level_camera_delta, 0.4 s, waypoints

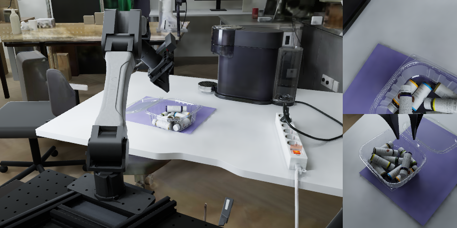R -20 372 1126, 70 70 16, 4 19 -98, 42. Camera 500, 0 39 92, 100 0 0

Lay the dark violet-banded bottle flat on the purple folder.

R497522497494505499499
